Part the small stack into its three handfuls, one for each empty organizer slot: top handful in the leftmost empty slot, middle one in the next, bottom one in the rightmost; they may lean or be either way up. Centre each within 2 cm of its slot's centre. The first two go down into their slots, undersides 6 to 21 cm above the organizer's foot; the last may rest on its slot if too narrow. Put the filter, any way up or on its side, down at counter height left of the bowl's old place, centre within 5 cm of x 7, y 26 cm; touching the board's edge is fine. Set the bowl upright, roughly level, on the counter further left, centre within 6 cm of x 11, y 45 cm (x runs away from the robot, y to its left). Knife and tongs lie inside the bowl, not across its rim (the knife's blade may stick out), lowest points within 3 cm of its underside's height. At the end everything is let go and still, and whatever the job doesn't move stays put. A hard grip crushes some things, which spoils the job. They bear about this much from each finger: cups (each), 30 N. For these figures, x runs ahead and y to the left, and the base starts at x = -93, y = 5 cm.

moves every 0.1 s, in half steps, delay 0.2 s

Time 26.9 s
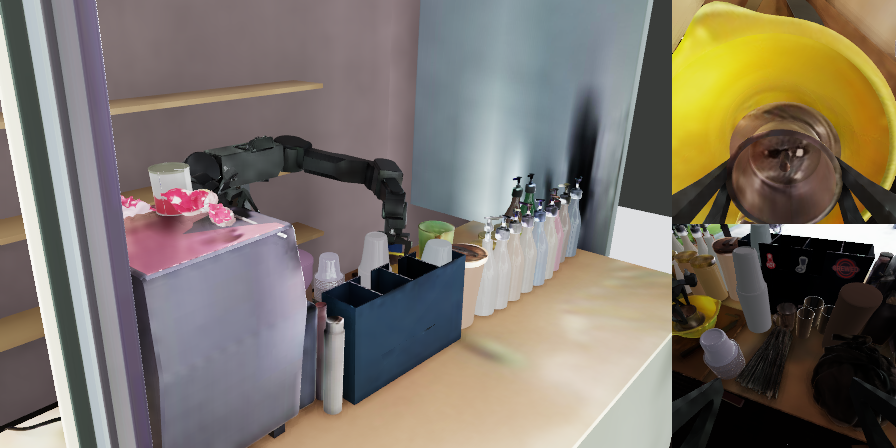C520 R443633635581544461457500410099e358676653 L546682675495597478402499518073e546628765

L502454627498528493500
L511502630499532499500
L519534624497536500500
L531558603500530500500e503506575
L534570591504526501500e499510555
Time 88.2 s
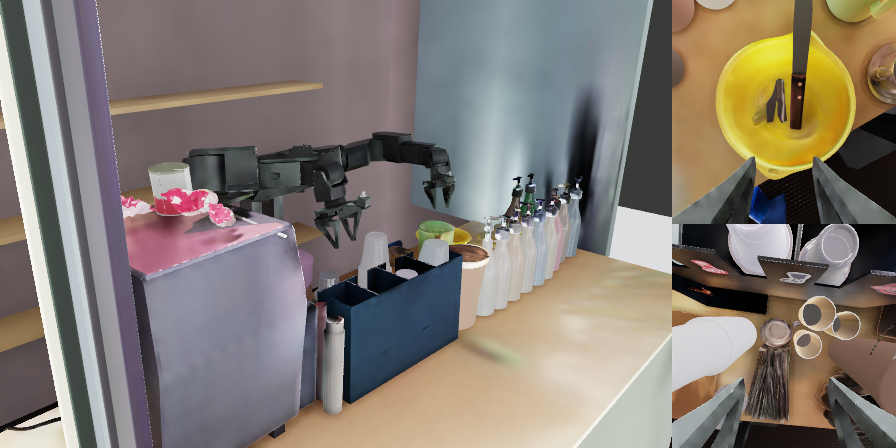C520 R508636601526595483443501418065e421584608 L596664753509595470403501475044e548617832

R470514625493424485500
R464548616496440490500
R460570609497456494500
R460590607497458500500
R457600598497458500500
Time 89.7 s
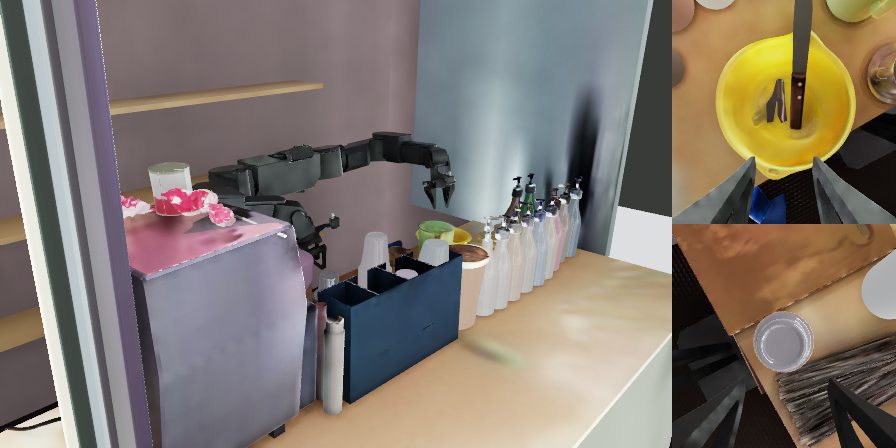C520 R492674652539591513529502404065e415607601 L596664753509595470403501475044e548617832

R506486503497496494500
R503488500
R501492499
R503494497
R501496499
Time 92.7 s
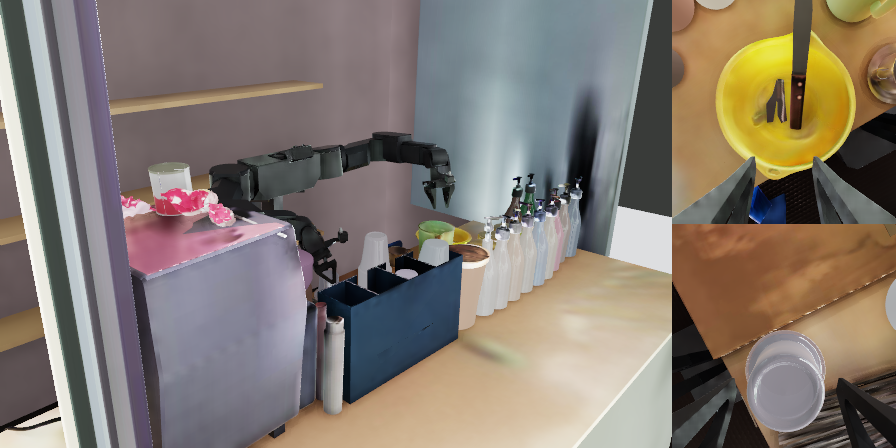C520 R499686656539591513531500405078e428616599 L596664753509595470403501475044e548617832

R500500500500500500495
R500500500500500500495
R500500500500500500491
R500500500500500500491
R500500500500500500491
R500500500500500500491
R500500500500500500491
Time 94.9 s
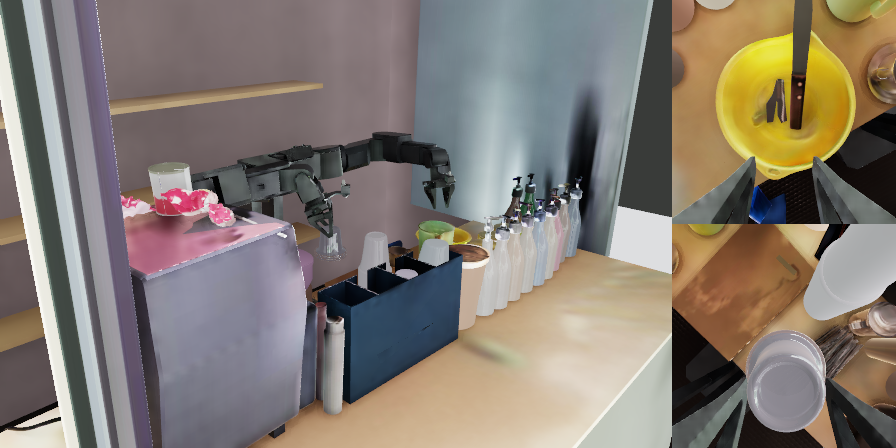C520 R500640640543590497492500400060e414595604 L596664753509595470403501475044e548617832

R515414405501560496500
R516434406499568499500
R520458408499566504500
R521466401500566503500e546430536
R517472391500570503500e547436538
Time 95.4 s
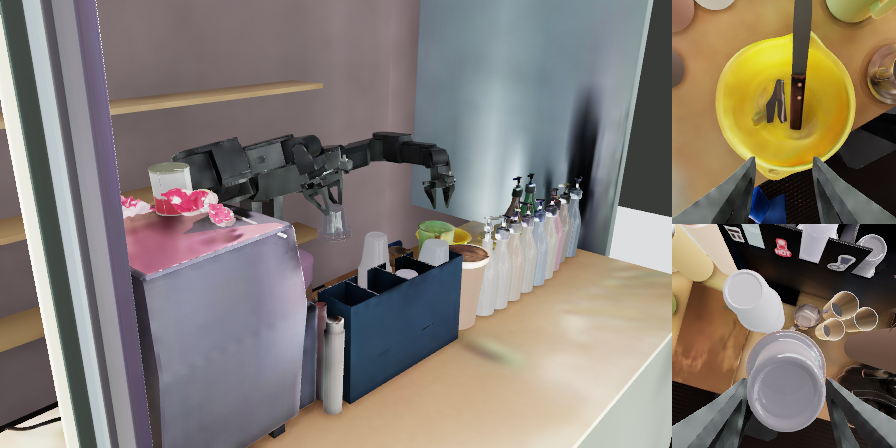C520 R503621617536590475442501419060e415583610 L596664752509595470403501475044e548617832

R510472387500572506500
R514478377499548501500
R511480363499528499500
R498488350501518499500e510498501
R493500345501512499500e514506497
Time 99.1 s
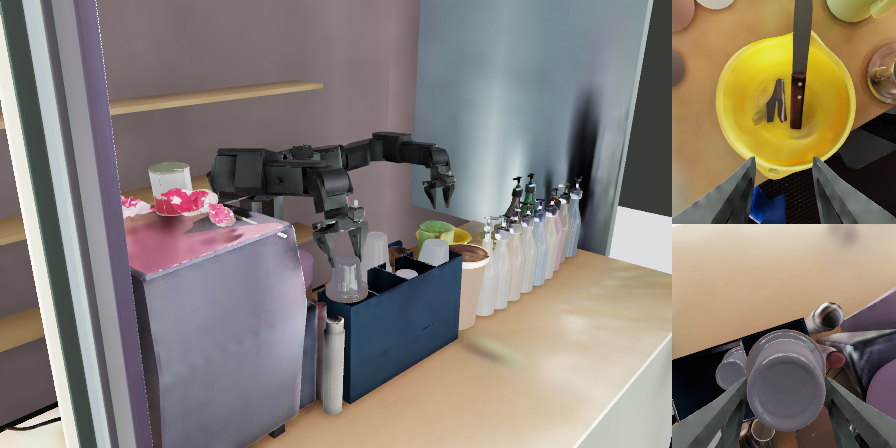C520 R509627545519590462410500456060e439584610 L596664753509595470403501475044e548617832

hold
hold
R500500500500500500514
R500498500500500500514
R499500501500500500510
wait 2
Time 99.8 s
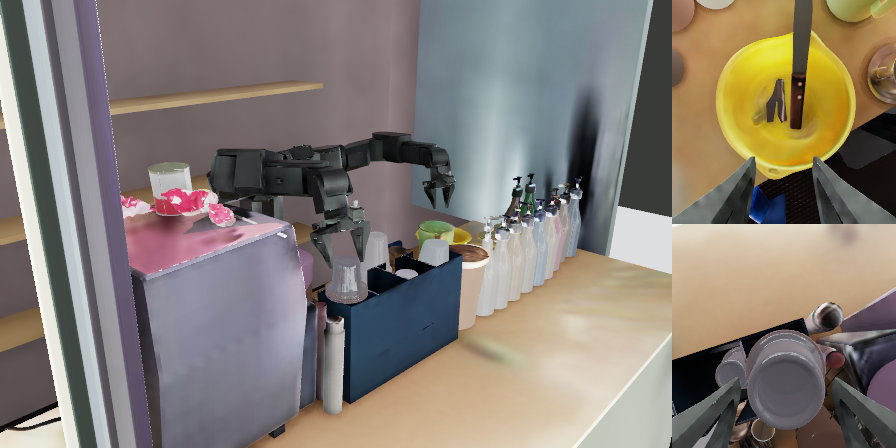C520 R509627544519590462410500456072e439584610 L596664753509595470403501475044e548617832

hold
hold
R497480509
R493462516
R478442540
R462430556
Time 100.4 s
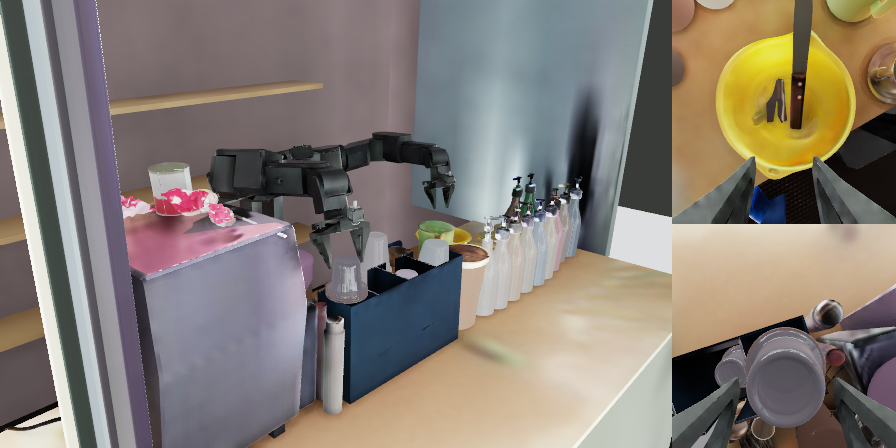C520 R509626546519591463410501456073e435583610 L596664753509595470403501475044e548617832

R454442573
R453464580
R465484567499494504500
R476488547497494503500
R487494521
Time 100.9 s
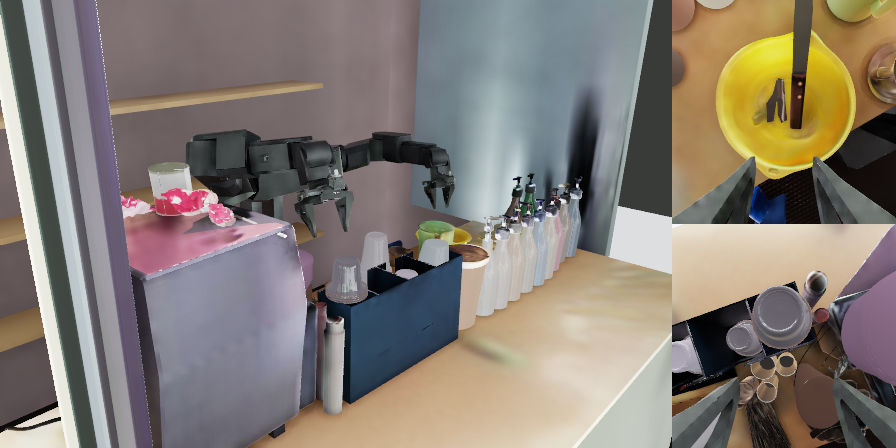C520 R500614560521590462410503457073e424576613 L596664753509595470403501475044e548617832

R493498507
R496498499
R496498499
R496498499
R496498499
R496496499
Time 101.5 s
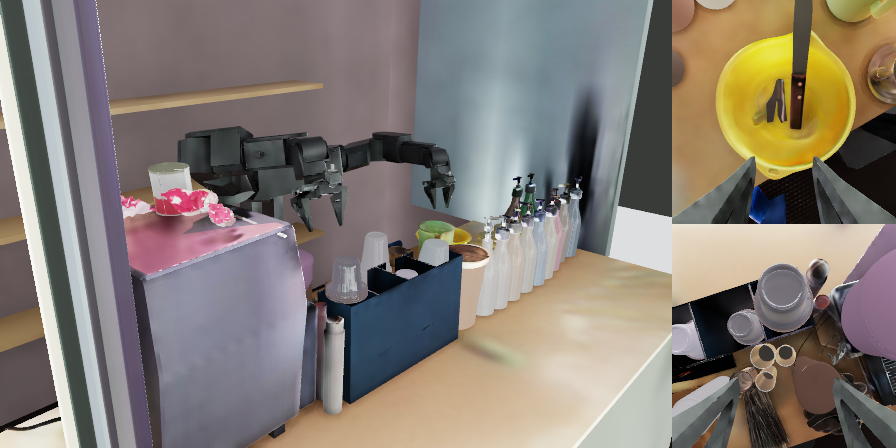C520 R498613564521590462411502455073e419575614 L596664753509595470403501475044e548617832

R497496500
hold
hold
hold
hold
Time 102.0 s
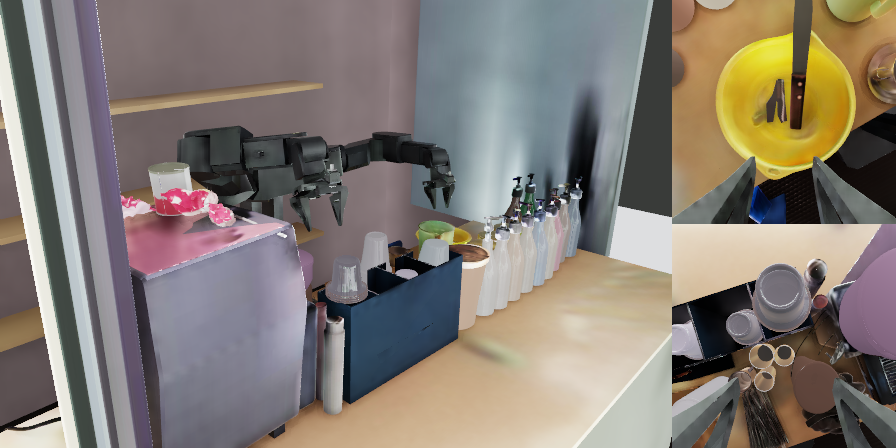C520 R497613564520590462411501455073e419575614 L596664753509595470403501475044e548617832

hold
hold
hold
hold
hold
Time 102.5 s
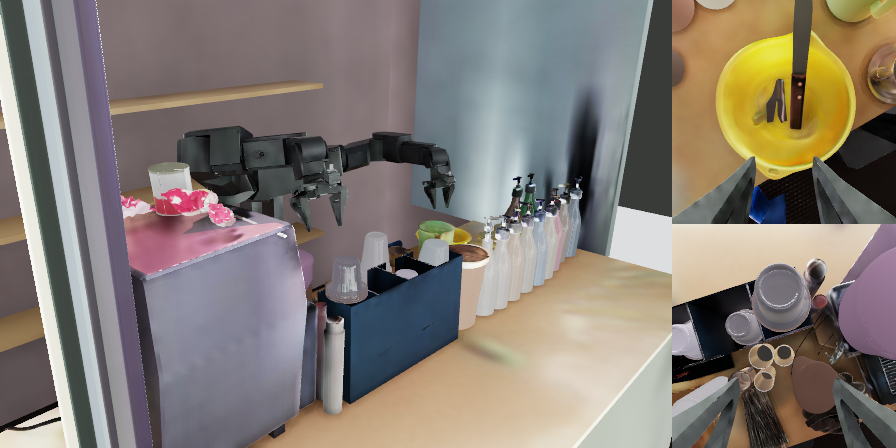C520 R497613564520590462411501455073e419575614 L596664753509595470403501475044e548617832

hold
hold
hold
hold
hold
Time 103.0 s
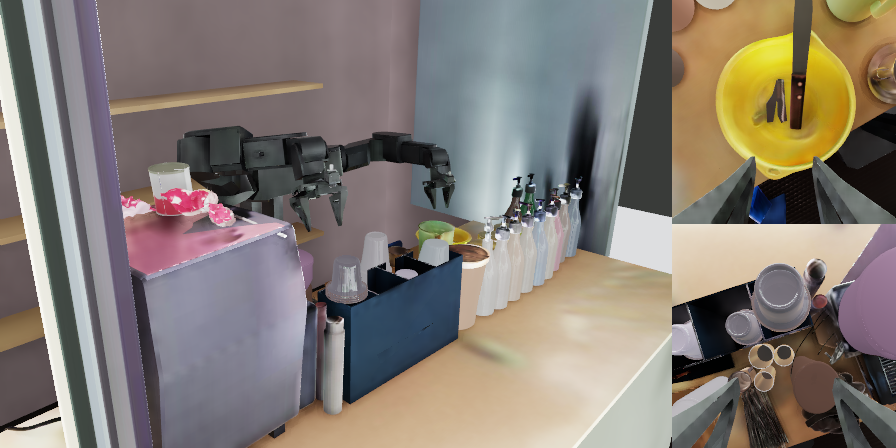C520 R497613564520590462411501455073e419575614 L596664753509595470403501475044e548617832

done
